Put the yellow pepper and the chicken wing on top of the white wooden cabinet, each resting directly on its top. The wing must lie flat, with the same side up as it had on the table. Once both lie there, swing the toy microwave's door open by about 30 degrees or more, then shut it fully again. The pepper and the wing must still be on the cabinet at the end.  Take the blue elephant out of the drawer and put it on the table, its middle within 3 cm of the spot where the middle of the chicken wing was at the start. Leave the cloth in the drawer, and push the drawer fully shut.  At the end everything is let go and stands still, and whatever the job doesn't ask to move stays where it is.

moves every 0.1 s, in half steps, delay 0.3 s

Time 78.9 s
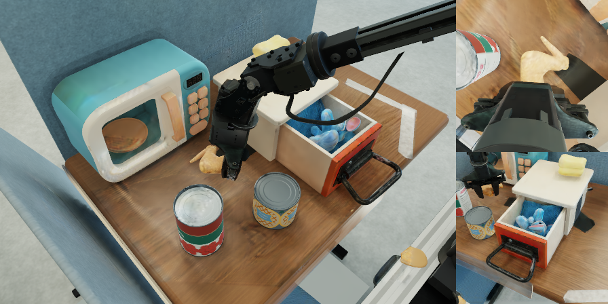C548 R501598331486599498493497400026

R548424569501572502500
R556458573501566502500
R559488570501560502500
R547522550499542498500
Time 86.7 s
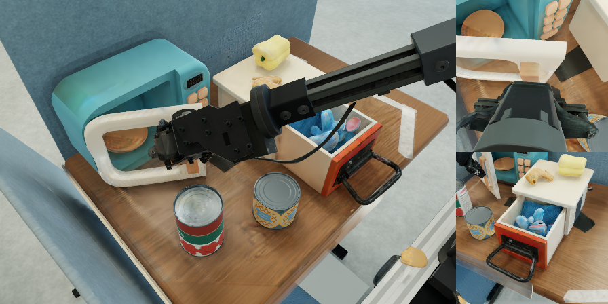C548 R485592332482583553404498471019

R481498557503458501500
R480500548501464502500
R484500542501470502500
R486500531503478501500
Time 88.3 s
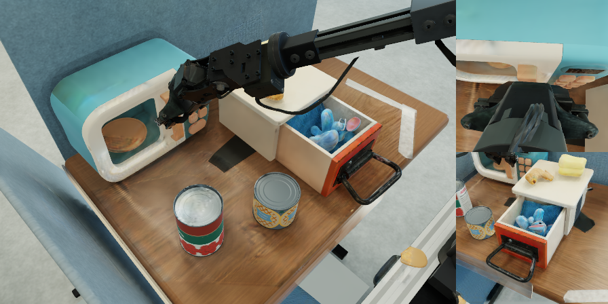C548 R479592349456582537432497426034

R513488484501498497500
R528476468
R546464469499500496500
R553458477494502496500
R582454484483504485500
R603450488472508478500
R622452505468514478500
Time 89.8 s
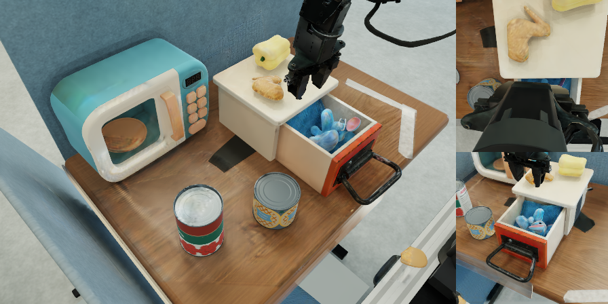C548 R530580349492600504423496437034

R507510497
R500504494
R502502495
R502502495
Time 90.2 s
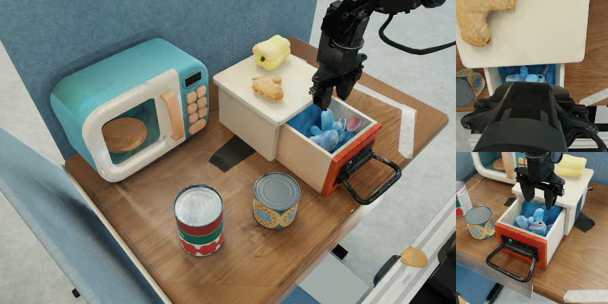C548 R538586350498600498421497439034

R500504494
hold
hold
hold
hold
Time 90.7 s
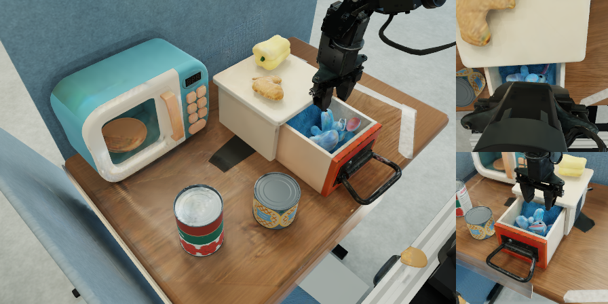C548 R538586350498600497420496439034

hold
R499518498
R499538498
R501548497499502498500
R501544497
R502526499499502498495
R501510497499502498495
R500500500500502500492
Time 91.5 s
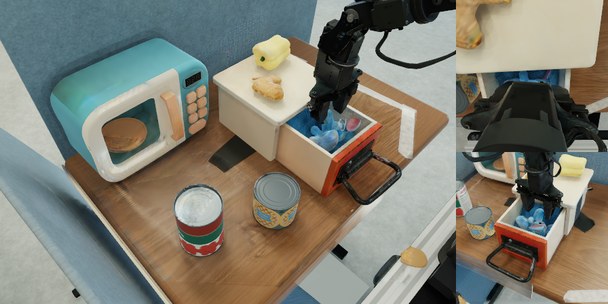C548 R538593350497600498421496439034

R500500500500500500492
R500500500500500500492
R500500500500502500492
R500500500500500500492
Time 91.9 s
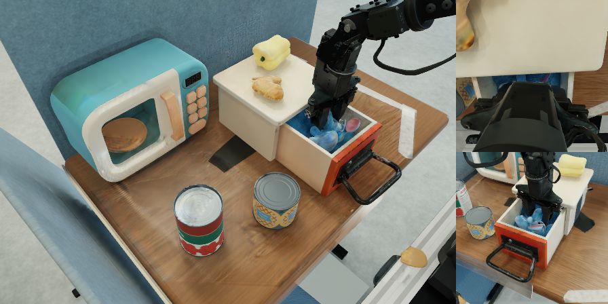C548 R538595349497600497420496440027

R500500500500500500492
R500500500500500500492
R500500500500500500495
R500500500500500500495
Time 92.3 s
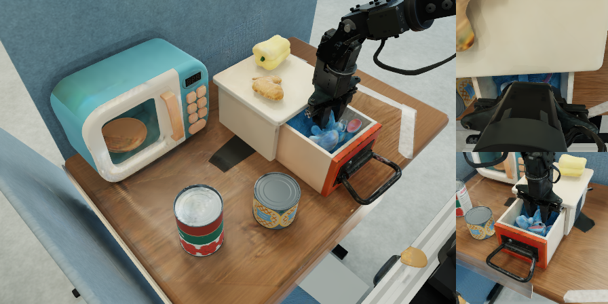C548 R538595349497600497420496440020

R496480501503500501506
R494458500
R495438498
R495424498503498503500
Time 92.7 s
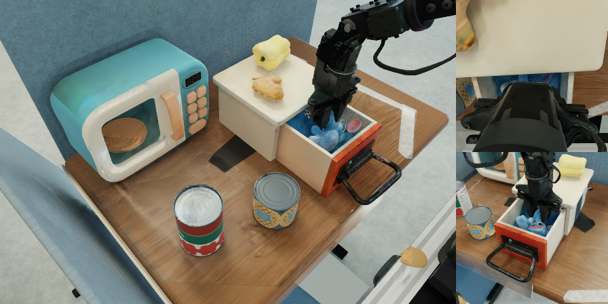C548 R538595349497600497420496440019

R495430498503498503500
R496440495
R497464497
R495482498
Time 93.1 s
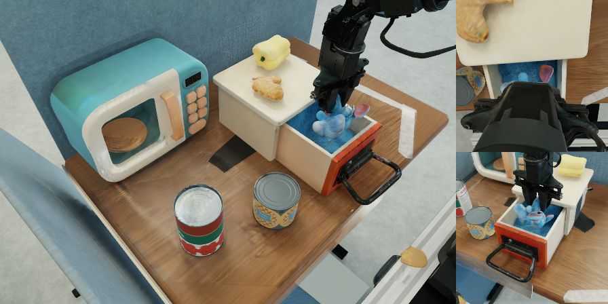C548 R538585349498600497420496441019

R497492497
R497492499
R497492499
R499492496
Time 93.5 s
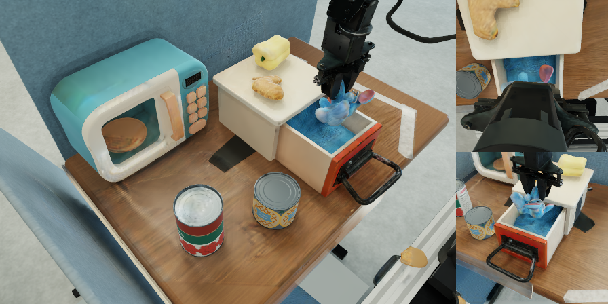C548 R538580349497600497420496440019

R497494499
hold
hold
hold
hold
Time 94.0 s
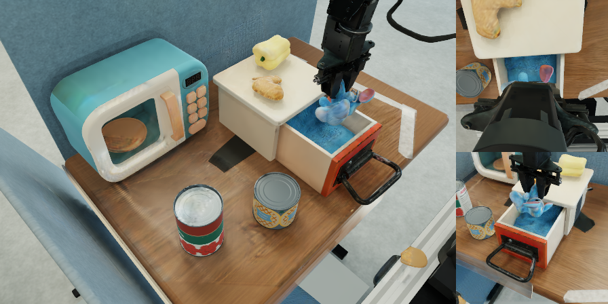C548 R538579348497600498420496440019

R485488495
R469474491
R434468478502498499500
R408470467
R385496458501494497500
R378518461500494496500
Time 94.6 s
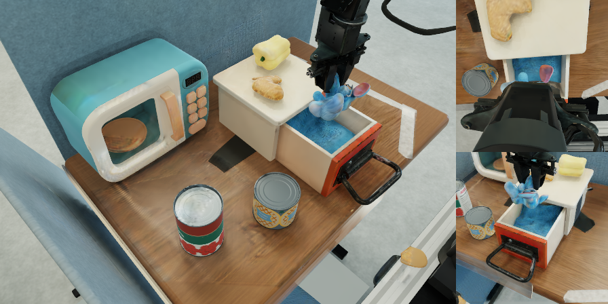C548 R533575347496600498419495441019

R386558466500496496500
R397588473
R417608485
R432616490
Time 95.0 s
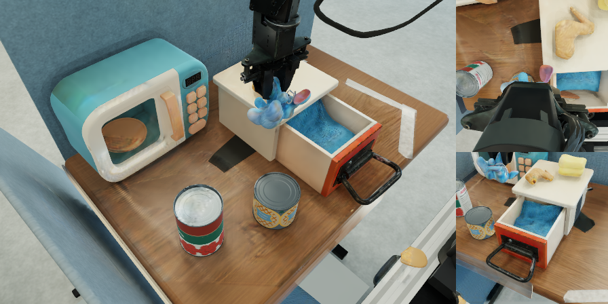C548 R511574338495600497420494441019

R455602496
R473584497
R492560501
R503544501501498497500
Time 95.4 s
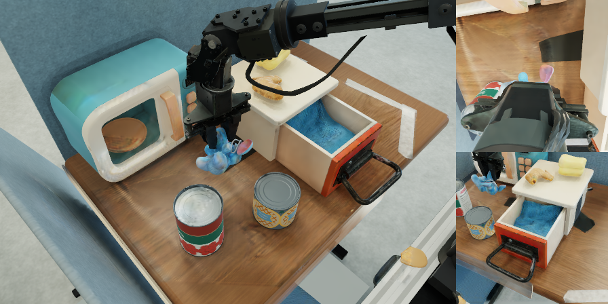C548 R495593334497600496420495441019

R505526502501498497515
R505516502501498497515
R505510502501498497511
R505508502
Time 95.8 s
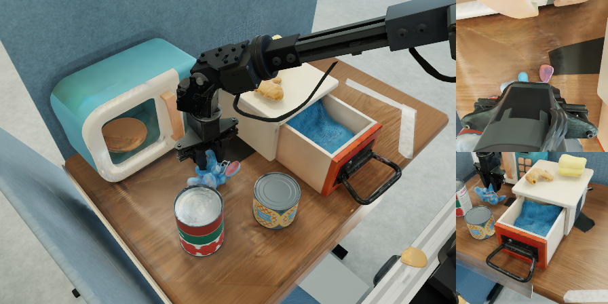C548 R492602334496600496420495440021

R503508503
R503508503
R503506503
R503506503
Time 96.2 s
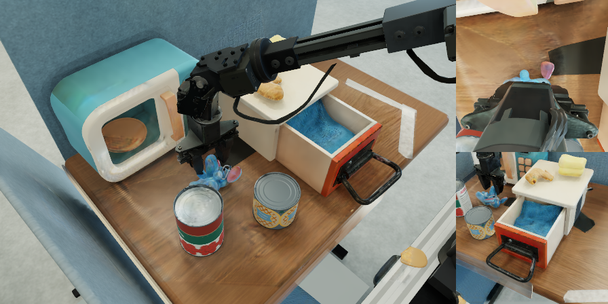C548 R492603334497600496420495440033

hold
hold
hold
hold
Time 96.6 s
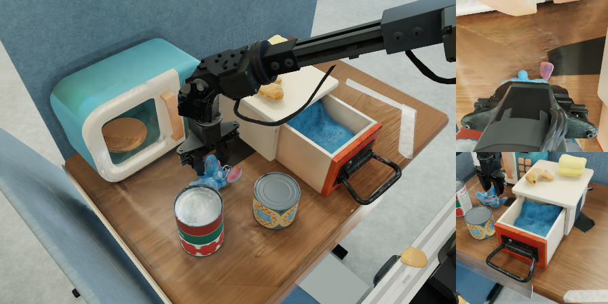C548 R493604334497600497420496440033

R498472501
R497446503501500502500
R513442499
R526442496
R560450490503498503500
R588460483503496503500
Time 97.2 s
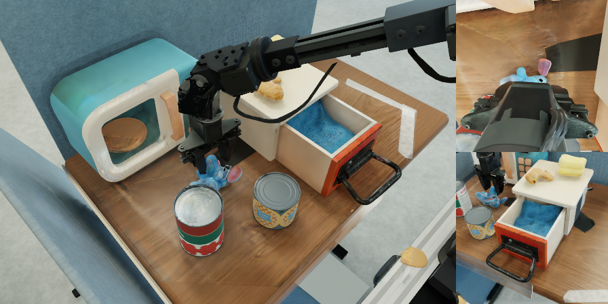C548 R493600334498600497420496440033

R611462483507494506500
R621462486508496510500
R628466487507496508500
R627468490507496508500
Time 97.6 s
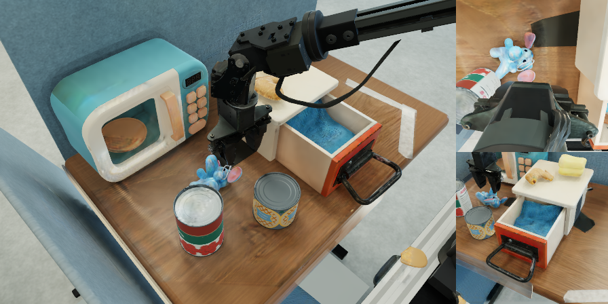C548 R506592331497600498422497437033

R626482492508496510500
R623496496508498510500
R601520502505500509500
R578538507505502509500
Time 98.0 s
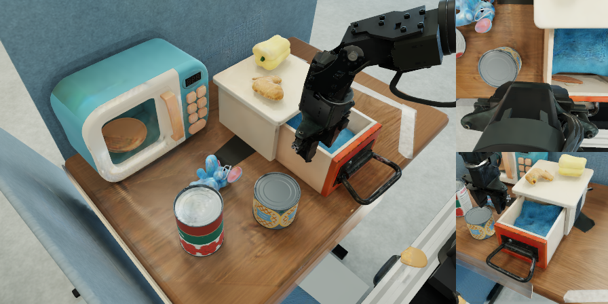C548 R532588328493600503426497433033

R543546507500504504500
R519548505496506501500
R504528505
R504512499
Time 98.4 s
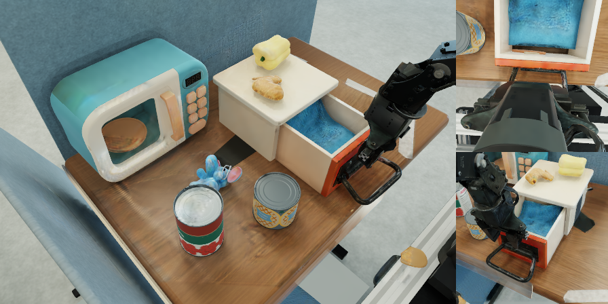C548 R550593329489599508428498430033

hold
hold
R487496511502502506500
R477494524505502509500
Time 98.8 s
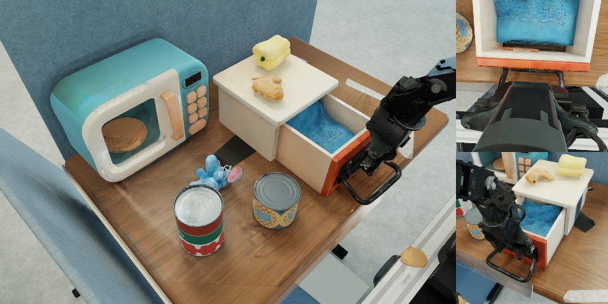C548 R552597330490599508428498431033

R472496532508502510500
R469498537512504510500
R463500544517502515500
R454496554521502520500
R451496557522500519500
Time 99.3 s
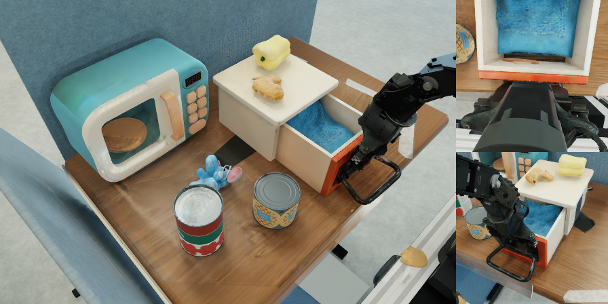C548 R549598333486598511427497431033

R450496560524500519500
R453496557522500519500
R456496553522500517500
R467496543515500511500
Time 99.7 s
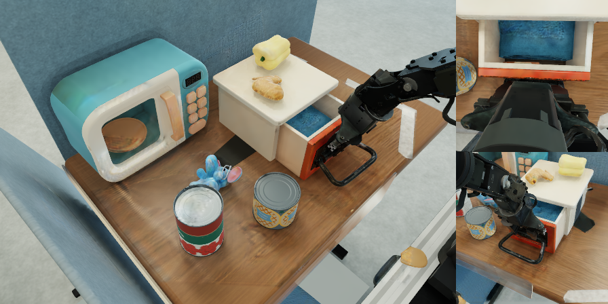C548 R541599342475594523427497432033

R472494532507498506500
R479492523
R482494520
R488494513
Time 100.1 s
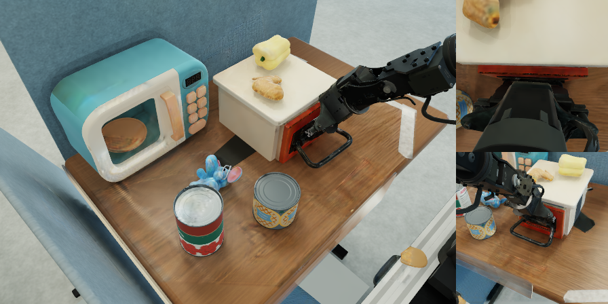C548 R534599350467589532427498431033

R493494509
R495492508
R494492507
R494492507
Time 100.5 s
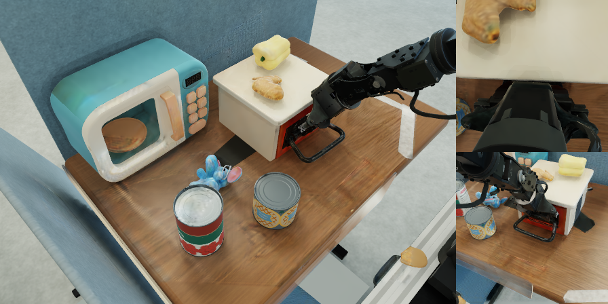C548 R532600352467588533428498431033

R494492507
R496494506
R497496503
R497496503
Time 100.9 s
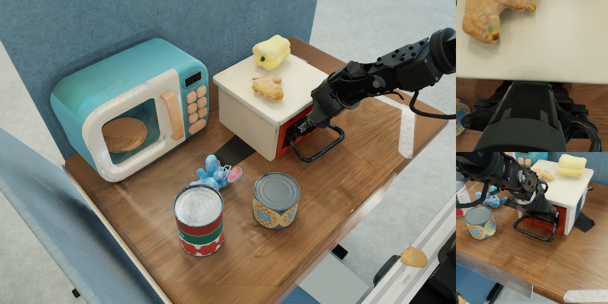C548 R532599352467588533428498431033

R497496503
R497496503
R499498503
R497498503
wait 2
R514480480499498498500
R529462459
R537454451
R542466447496498495500
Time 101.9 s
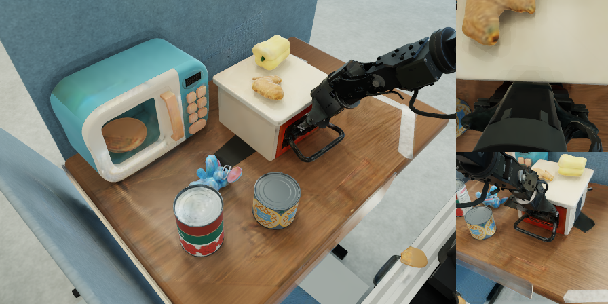C548 R532599352466588533428498431033

R526486462494498496500
R513502478495498498500
R511514483493498494500
R511516483493498494500
